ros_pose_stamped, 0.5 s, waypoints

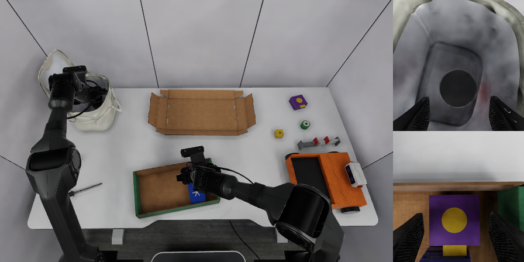R 294 14 50, 42 9 -90, 18 -98 -1, 62. L 557 405 131, 43 7 -90, 18 -98 1, 56. Camera 10 19 856, 49 -1 -87, -1 -100 0
right_pose: {position: {x: 0.2939, y: 0.0140, z: 0.0501}, orientation: {x: -0.971, y: -0.086, z: -0.221, w: 0.027}}
right_gripper: {position: 0.0615}
left_pose: {position: {x: 0.5566, y: 0.4046, z: 0.1315}, orientation: {x: -0.970, y: -0.087, z: -0.225, w: 0.017}}
left_gripper: {position: 0.0558}

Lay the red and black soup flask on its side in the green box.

right_pose: {position: {x: 0.3030, y: -0.0546, z: 0.1045}, orientation: {x: -0.978, y: -0.099, z: -0.185, w: -0.016}}
right_gripper: {position: 0.0609}
left_pose: {position: {x: 0.5741, y: 0.4094, z: 0.1007}, orientation: {x: -0.968, y: -0.087, z: -0.233, w: 0.016}}
left_gripper: {position: 0.0554}
